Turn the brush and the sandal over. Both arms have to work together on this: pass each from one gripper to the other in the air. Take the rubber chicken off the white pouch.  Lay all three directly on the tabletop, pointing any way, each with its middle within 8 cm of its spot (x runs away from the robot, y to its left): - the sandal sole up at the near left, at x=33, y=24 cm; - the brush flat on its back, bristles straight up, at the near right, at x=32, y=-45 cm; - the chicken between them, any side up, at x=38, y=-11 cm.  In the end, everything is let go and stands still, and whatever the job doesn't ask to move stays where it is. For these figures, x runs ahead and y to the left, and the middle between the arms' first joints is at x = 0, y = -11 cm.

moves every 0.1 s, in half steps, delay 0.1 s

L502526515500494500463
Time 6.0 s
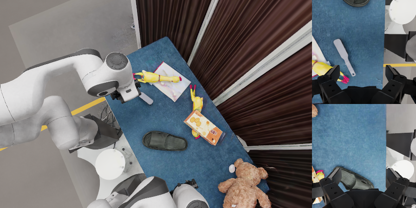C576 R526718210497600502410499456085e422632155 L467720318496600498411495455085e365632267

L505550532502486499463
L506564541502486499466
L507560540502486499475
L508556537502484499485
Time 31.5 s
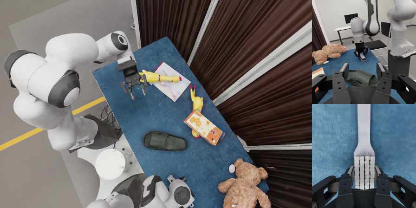C576 R531789202503600497421500438035e479629182 L481723317532520407406516471052e417630303

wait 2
R500500500500500500525
R500498500500500500525
R500454500500500500525
R500410500500500500517
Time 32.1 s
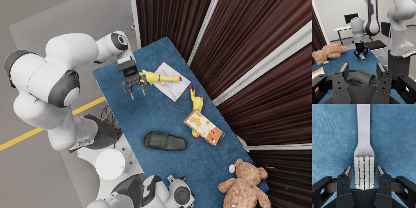C576 R531789202503600497421500438044e479629182 L481723317532520407406516471052e417630303

R494390525499490505507
R485408549500480512500
R488458573500476516500
R495480573500476516500
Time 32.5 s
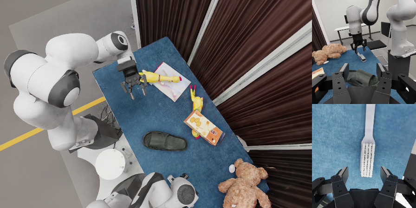C576 R530769209499600497428497431060e458625172 L481723317532520407406516471052e417630303

R494496552498480513500
R494494557498480513500
R493488562499476514500
R494490560501480513500
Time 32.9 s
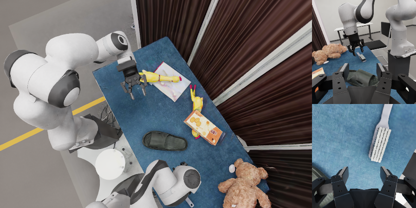C576 R528767221490599495441490420060e462625176 L481723317532520407406516471052e417630303

R494492560498480513500
R493492558499476514500
R493490558499480514500
R496490560501482513500
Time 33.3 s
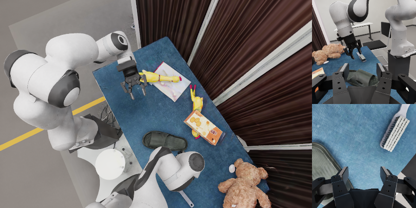C576 R526765234482598492456485412060e466626182 L481723317532520407406516471052e417630303

R493494551500480512500
R492492556500480512500
R495494535500488507500
R499496522500492507500
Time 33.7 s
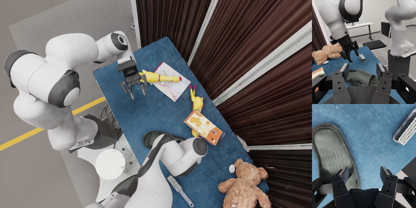C576 R525764244476596489469482407060e471628188 L481723317532520407406516471052e417630303

R498496520500490507500
R497494530500490507500
R498496527500492504500
R496498516500494504500
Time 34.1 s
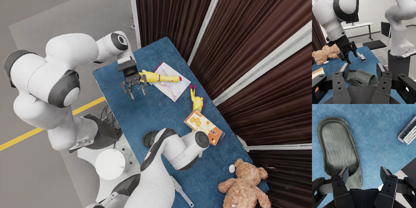C576 R525763249473596487475480405060e473629191 L481723317532520407406516471052e417630303

R497498514500496504500
R499496517500496504500
R499496517499494503500
R498498515499494503500
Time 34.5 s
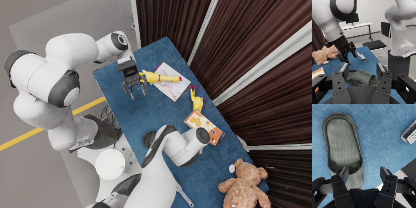C576 R524762252471595486480480404060e474630193 L481723317532520407406516471052e417630303

R496500509
hold
hold
hold
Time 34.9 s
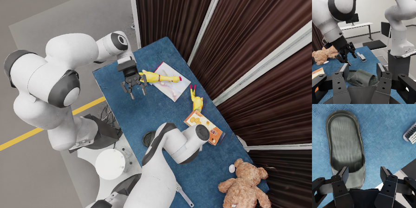C576 R524762254471595485482479404060e475631195 L481723317532520407406516471052e417630303

hold
R492528495501498502474
R489554493501498502474
R486568492500498500479
R495542499500498500488
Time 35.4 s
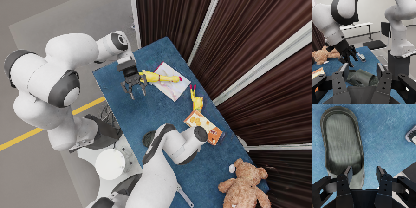C576 R522769252470594485483479404041e476632196 L481723317532520407406516471052e417630303

R496524500
R495522499
R491532496
R495530499
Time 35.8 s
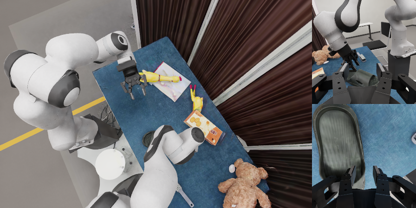C576 R521775252470594484484479404034e479634199 L481723317532520407406516471052e417630303

R498518501
R497516499
R496516500502498499500
R496518500
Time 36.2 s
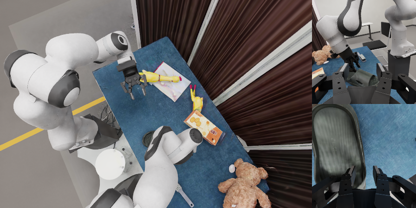C576 R520779251470594485484479404034e480635201 L481723317532520407406516471052e417630303

R496516500
R497512499
R500508500
hold
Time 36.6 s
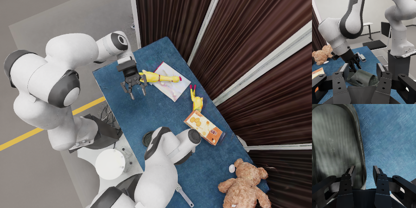C576 R520782251471594485485480403034e481636202 L481723317532520407406516471052e417630303

hold
hold
R498502501500500500466
R498504501500500500466
R500502500500500500470
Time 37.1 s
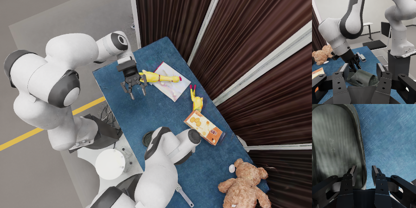C576 R520782251471594485485480403025e481636202 L481723317532520407406516471052e417630303

R500502500500500500481
R500500500500500500490
R498500501500500500491
R498500501500500500491
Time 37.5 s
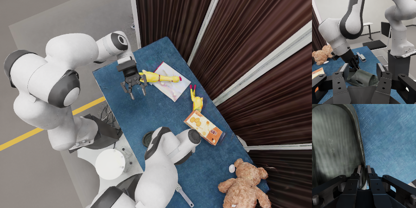C576 R520782251471594485485480403009e481635202 L481723317532520407406516471052e417630303

R498454501
R498408501
R495380503492504507491
R493390504484508512491
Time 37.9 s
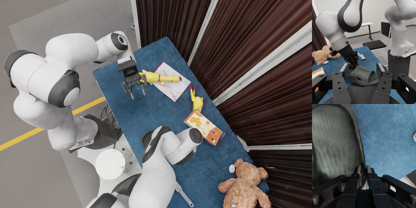C576 R519771252470594485484480403009e478633198 L481723317532520407406516471052e417630303

R494438513477512521491
R495462519476516522492
R491470520475516524492
R491464520474516523492
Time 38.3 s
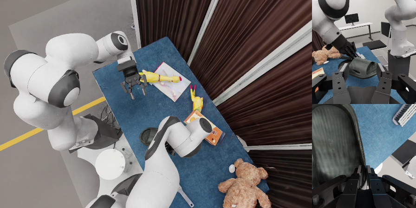C576 R517758254456586475479463410008e478633198 L481723317532520407406516471052e417630303

R490458522474516523492
R491460520475516524492
R492464521475516524492
R493464520475516524492
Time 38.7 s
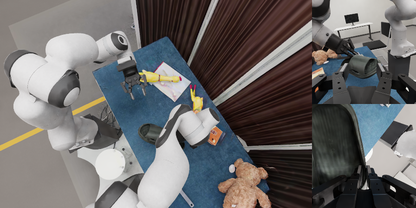C576 R514751258439572466477443421008e485639206 L481723317532520407406516471052e417630303

R492460521477516523492
R491460520477516523492
R492460519474516523492
R493462520474516523492
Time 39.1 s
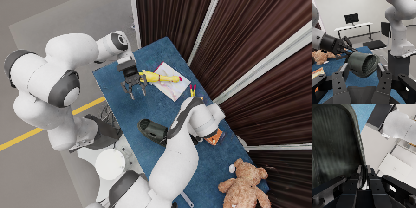C576 R511744261424554464479427435008e492647212 L481723317532520407406516471052e417630303

R493462523475516524492
R492460521475516524492
R492460519475516524492
R493462520476516522492
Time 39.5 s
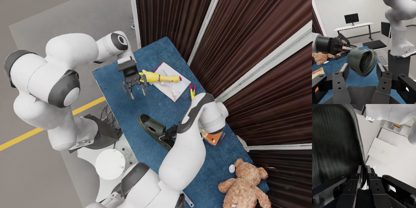C576 R508736266412533465487414451008e499656216 L481723317532520407406516471052e417630303

R492462521476516522492
R492460521474516523492
R491460520475516524492
R491462520475516524492
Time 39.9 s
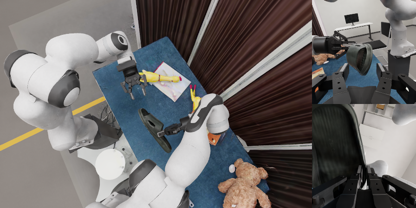C576 R506729270405512472497405469008e503662218 L481723317532520407406516471052e417630303

R491462520476516522492
R492460521476516522492
R496474512485510514492
R499490503494504506492
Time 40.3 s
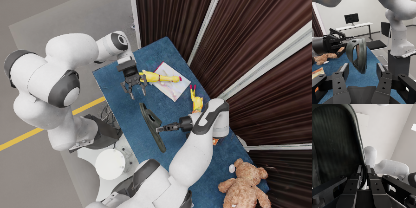C576 R504722274402494482509402484008e506664218 L481723317532520407406516471052e417630303

hold
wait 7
L507504480
L512506462501502502500
L517508455
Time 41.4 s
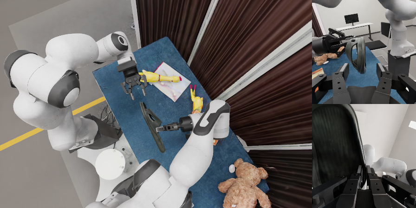C576 R504721274402492483510402486008e506665217 L482724315532520407406515471052e417630303

L512504474
L507502484501498502500
L506502483
L507502477501500502500
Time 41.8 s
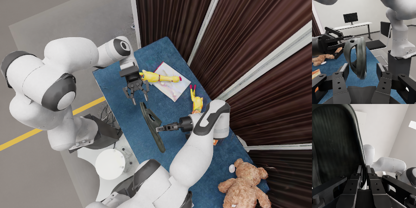C576 R504721274402492483510402486008e506665217 L484725309531521407405515472052e415629301

L508502481
L506502487
L505502485503500501500
L504502484
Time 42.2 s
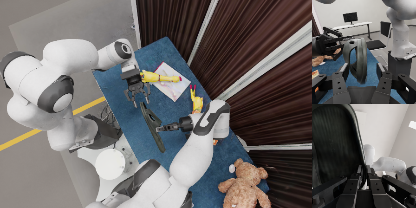C576 R504721274402492483510402486008e506665217 L485725306531521407405514472052e414628300

L505502485
L504502491
L502502496
hold
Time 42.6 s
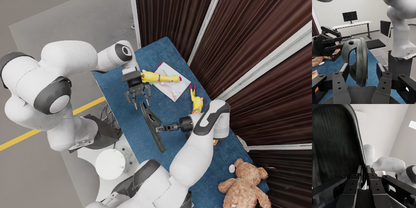C576 R504721274402492483510402486008e506665217 L486725304530522407405514472052e413628299

hold
hold
L501500497501500502460
L501500497501500502460
L499500498500500500460
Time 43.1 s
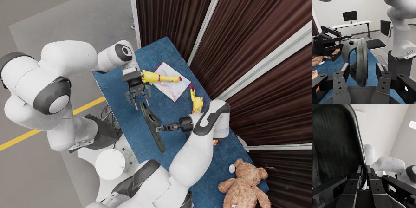C576 R504721274402492483510402486008e506665217 L486725303530523407405513472045e412628299

L498502501500500500460
L498502501500500500470
L498500501500500500479
L502498503499500498485
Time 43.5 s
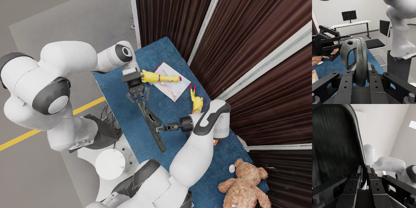C576 R504721274402493483510401486008e506665217 L486726303530523407405513473015e412628299

L502498503499500498485
L502498503499500498485
L503498505
L503498505
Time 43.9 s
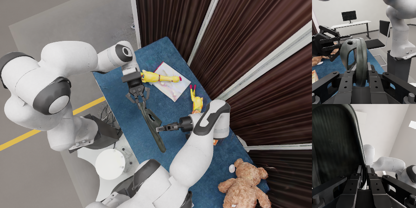C576 R504721274402493483510401486008e506665217 L486726303529523407405513473014e412628299

L502498503
L502498503
L502498503
L502498503
L502498503
L504498502
R502502499500500500540 L504498502
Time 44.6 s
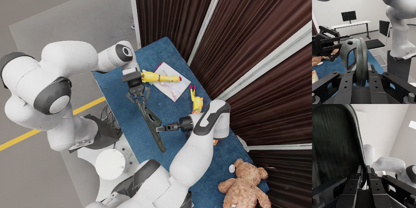C576 R504721274402492483510402486008e506665217 L486726303529523407405513473014e413628299

R502502499500500500540 L504498502
R533504504502498499540
R562508510501500497540
R584508513501500497540
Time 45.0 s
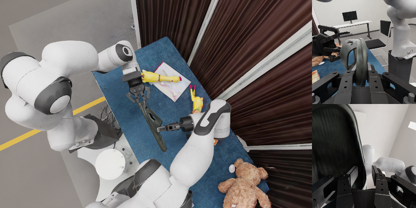C576 R507722274402493482510402485035e507666218 L487725304530522407405514472014e413628300

R553502508501500497540 L494504494
R538498489506496483536 L478514518493496516490
R536498474512494469527 L464522540486490527490
R540496458516494460518 L452528556481488530490
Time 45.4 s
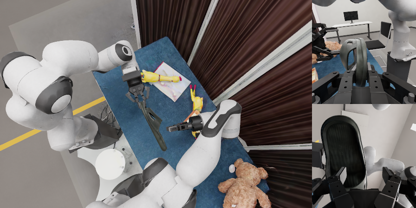C576 R517723273402500480504402483072e512673217 L485727306531521407405506469014e414629301

R530496449513494464508 L456526552481490530490
R512506451513494464500 L462526546482492532490
R510506454515494463500 L463526548482490532490
R516502453515494463500 L458524551481488530490
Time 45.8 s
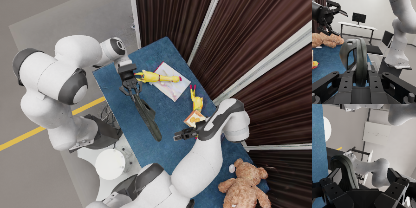C576 R523722264407527477480406472085e506660213 L476732316535516408410479462014e423633307

R519498449513494464500 L458524551481490530490
R517502455513494464500 L459526548482490532490
R517504455515494463500 L461526549482490532490
R516502453515494463500 L459526548481490530490
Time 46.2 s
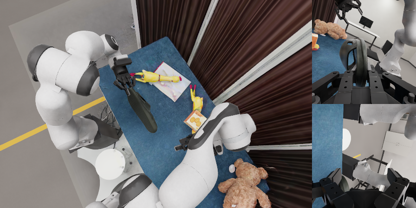C576 R527722254418552476459417461085e495645205 L468738327540512409421454459014e429639315

R518500452515494463500 L457524549481490530490
R518500452516494465500 L460526550482490532490
R519500454516494465500 L461524549482490532490
R519500454515496463500 L460524550481490530490
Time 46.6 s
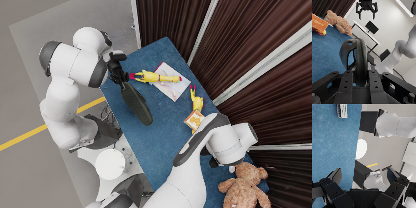C576 R530721244435573479443435450085e482634194 L460743337546510412438432460014e433647323

R519500454515496463500 L458526551481490530490
R519498454515494463500 L460526550481490530490
R521500453515494463500 L461524549481490530490
R522498454515496463500 L461526549481488530490
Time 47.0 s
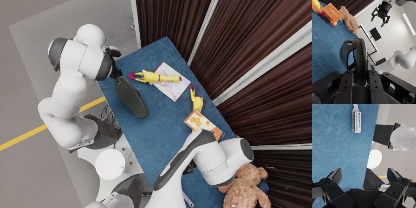C576 R534721234457589485432457441085e468627181 L451749348551509414459415467014e435655332

R520498455515496463500 L460526550482488532490
R522498454516494465500 L460530550482488532490
R519498458514496468500 L467530546483490526490
R514498473510498478500 L481524530487494517490
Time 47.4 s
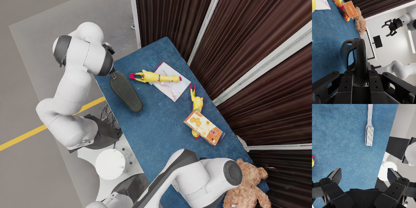C576 R538721225480598493427480434085e453624169 L443755358557511418483405476014e434662340

R513496483507498484500 L490528515493498509490
R513496490506500487500 L499530505498500504490
R513496487506500487500 L498536504498500504490
R509496488506500490500 L496530505
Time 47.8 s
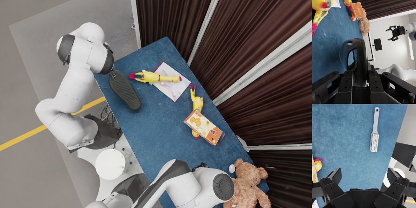C576 R540721221491600497427491432085e446625163 L441761361558511419489403480014e434668344

R507496491504500491500 L497522507499500503490
R510496494503500493500 L498516504
R509496495503502493500 L498516501498498504490
R509494495503502493500 L498516501
